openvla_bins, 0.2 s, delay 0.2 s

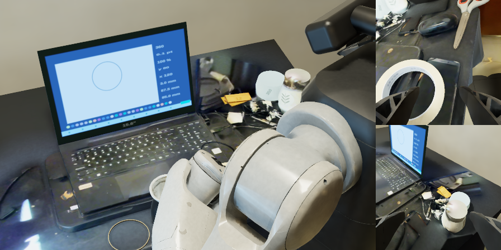R 364 -182 1262, -76 25 60, 37 -60 71, 82. L 117 144 1180, 42 18 89, 63 65 -43, 51. Camera 922, 0 -77 -64

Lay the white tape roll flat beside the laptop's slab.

128 128 128 128 128 128 255 131 131 135 128 128 129 110
